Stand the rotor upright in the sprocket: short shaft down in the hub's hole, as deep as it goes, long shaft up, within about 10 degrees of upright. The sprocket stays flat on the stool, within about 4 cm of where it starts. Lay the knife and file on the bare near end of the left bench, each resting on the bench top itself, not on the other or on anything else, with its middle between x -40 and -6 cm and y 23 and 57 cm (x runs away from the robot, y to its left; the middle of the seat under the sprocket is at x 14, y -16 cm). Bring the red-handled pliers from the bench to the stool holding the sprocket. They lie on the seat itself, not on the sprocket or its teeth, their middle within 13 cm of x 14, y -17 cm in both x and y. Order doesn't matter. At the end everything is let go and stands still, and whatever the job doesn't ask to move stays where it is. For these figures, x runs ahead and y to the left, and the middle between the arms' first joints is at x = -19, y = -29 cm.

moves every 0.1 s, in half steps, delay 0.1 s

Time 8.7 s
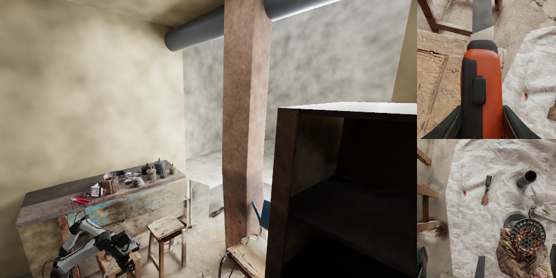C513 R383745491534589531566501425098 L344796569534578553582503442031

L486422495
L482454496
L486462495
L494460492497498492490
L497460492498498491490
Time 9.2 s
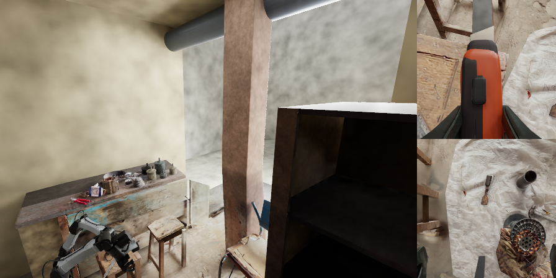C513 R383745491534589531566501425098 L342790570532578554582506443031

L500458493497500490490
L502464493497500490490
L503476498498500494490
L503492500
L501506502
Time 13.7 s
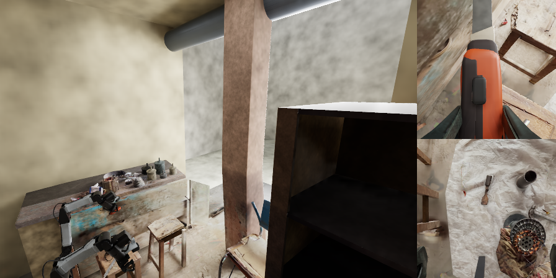C513 R383745491534589531566501425098 L298745630521579558594500466031

L415440516505498494490
L414438511507498492490
L414438508508498494490
L414440504508498494490
L414442501508500494490
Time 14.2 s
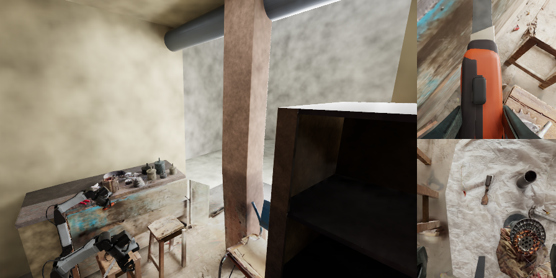C513 R383745491534589531566501425098 L281737635518578560596500472031

L416444497510500493490
L416444490511500495490
L417446484511500495490
L424452484511500495490
L421454484512496496490
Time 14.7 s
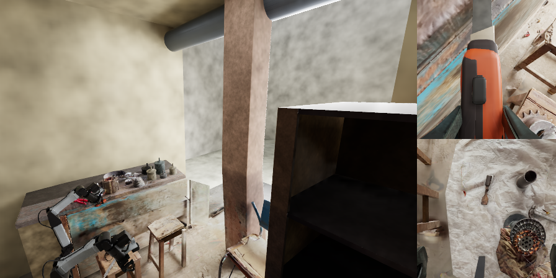C513 R383745491534589531566501425098 L264730636515576564597500477031

L420456482512494496490
L416458480510492497490
L434464481510496497490
L435468489510490497490
L429474498510482497490
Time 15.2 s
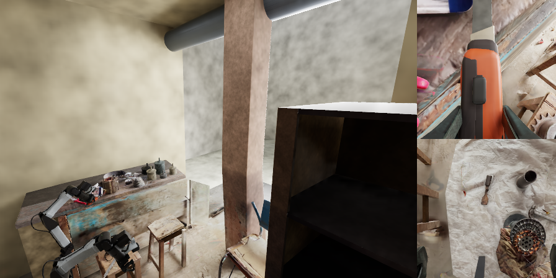C513 R383745491534589531566501425098 L248725634509573567599502485031

L425476503509476496490
L424480504509472496490
L425482503509472496490
L421482501510468497490
L422484498509468498490
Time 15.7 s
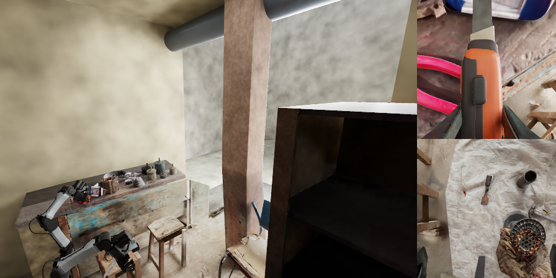C513 R383745491534589531566501425098 L232723636494572569600502506030

L422486498509466498490
L420488499509464498490
L417488502507462500490
L412488505507460500490
L429488505508468501490
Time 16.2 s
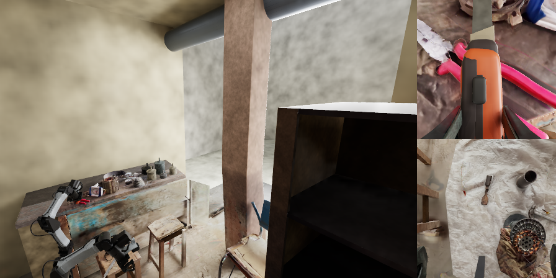C513 R383745491534589531566501425098 L215723636477572565595502531030

L428484503510466500490
L424480501513464501490
L427478502513466501490
L424476501514466502490
L420472496517464503490
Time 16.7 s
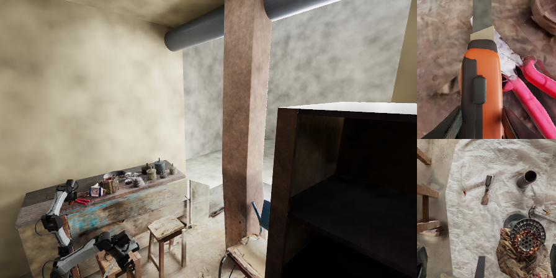C513 R383745491534589531566501425098 L200725636462574556585504552030

L425470493517466503490
L425470488516464505490
L421472484516464505490
L420474482516464505490
L421480474514466502490
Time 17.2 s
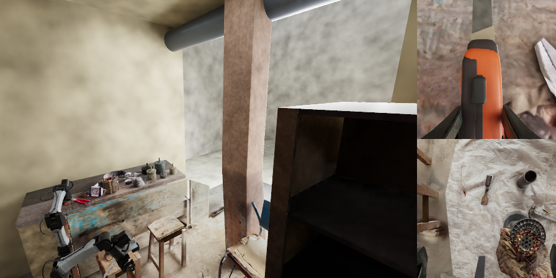C513 R383745491534589531566501425098 L185726633450574546571504571030

L426488470513470498490
L432492468512474496490
L457490482512484496490
L478500494512496496490
L488510501510500497490
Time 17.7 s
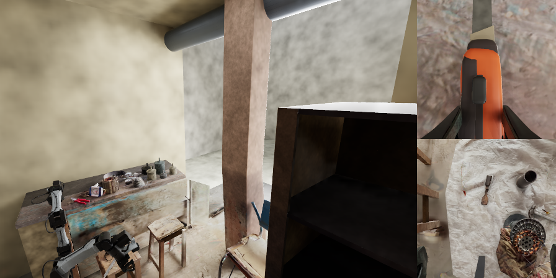C513 R383745491534589531566501425098 L171728625445576534554501584031

L489516498512500499490
L492510499511502502490
L492498499512502503490
L493498498511502502490
L493504498508502501490
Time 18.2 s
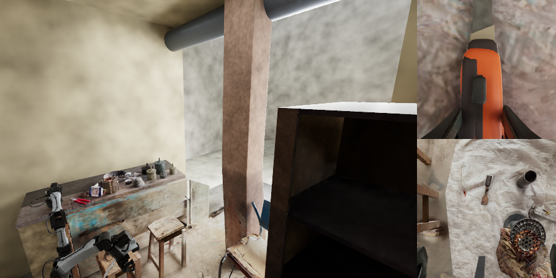C513 R383745491534589531566501425098 L169732624446577534552499585031

L496508498506502501490
L498512497
L496514495
L499514496
L502512496
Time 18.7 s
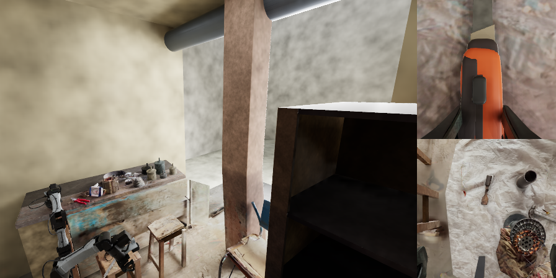C513 R383745491534589531566501425098 L168733624445575537552497585030

L502512496
L502514496
L502512496
L502512496
L502512496
L502512496
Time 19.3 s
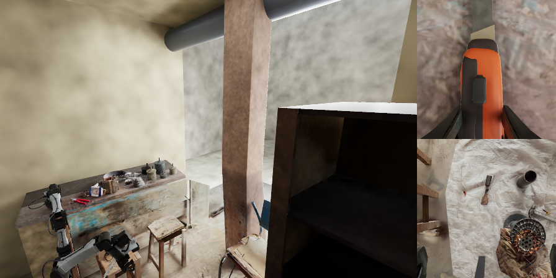C513 R383745491534589531566501425098 L168733624445575538553496585030

L502514496
L502514496
L502514496
L502514496496500495490
L502514496496500495490
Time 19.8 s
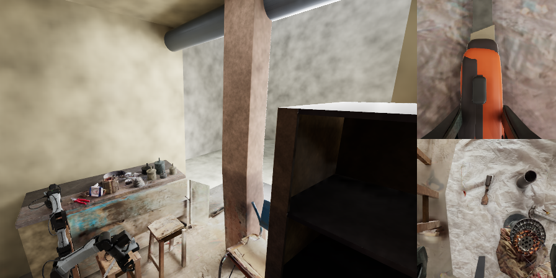C513 R383745491534589531566501425098 L168733624445574538553495585030

L502504496496500495490
L502496496496500495490
L502496496496500495524
L502496496498500497524
L504496495499500498521
L505492496
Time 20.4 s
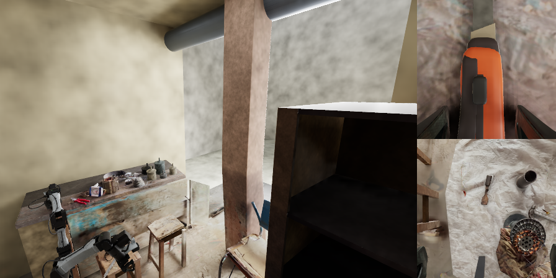C513 R383745491534589531566501425098 L167733624447576536553496585053

L505492496
L503492498
L504452499
L506412498
L531416515503512508500
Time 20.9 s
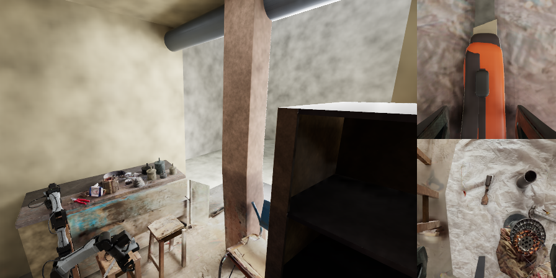C513 R383745491534589531566501425098 L168730623447577536553496585053

L561458525499522508500
L564504520492522506500
L563508525495524506500
L559502529499526508500
L559498533502526509500
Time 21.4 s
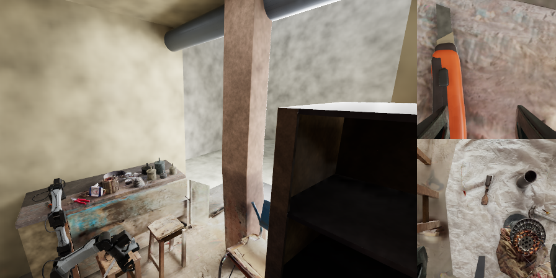C513 R383745491534589531566501425098 L180722629451575545567499574053

L566496533503530508500
L570494531505530506500
L567492530505530506500
L571490525506532505500
L574494523505532504500
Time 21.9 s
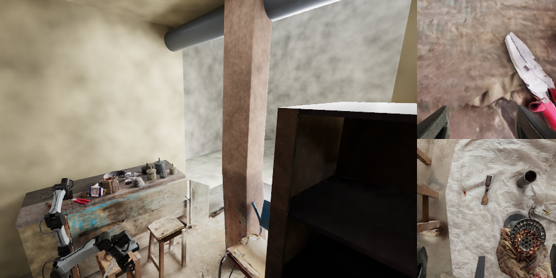C513 R383745491534589531566501425098 L194722635461575554581500558053

L571494520504530505500
L575494514505532504500
L579496509505534504500
L571496502505530504500
L574494500505532504500
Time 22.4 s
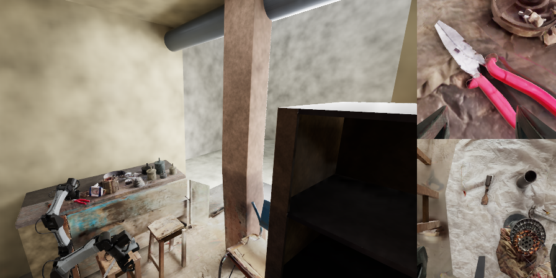C513 R383745491534589531566501425098 L210722638476574563593500537053

L578496498505534504500
L569498496504532502500
L566500491504530502500
L566498489504532502500
L577498483504536502500
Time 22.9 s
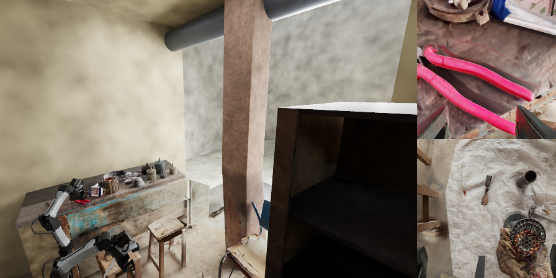C513 R383745491534589531566501425098 L225722637491573567599500514053

L576500482504536502500
L575508484501540504500
L573516488497542510500
L573524498495546514500
L572532507492548516500
